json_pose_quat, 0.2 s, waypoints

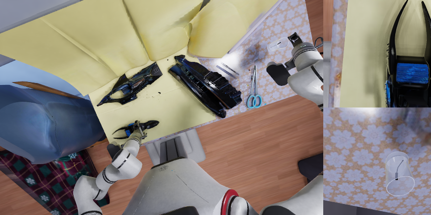R 333 -690 132, 28 -61 -74, 91 42 0, 12. L 186 85 23, 0 0 -100, 100 1 0, 62. Camera 368 -109 749, -16 6 -99, -37 -93 0
{"right": {"position": [0.333, -0.690, 0.132], "rotation": [0.304, 0.503, 0.786, -0.194], "gripper": 0.012}, "left": {"position": [0.186, 0.085, 0.023], "rotation": [0.001, -0.705, -0.709, 0.000], "gripper": 0.062}}

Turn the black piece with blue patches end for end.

{"right": {"position": [0.333, -0.690, 0.133], "gripper": 0.013}, "left": {"position": [0.188, 0.086, 0.058], "rotation": [0.001, -0.706, -0.708, 0.000], "gripper": 0.063}}
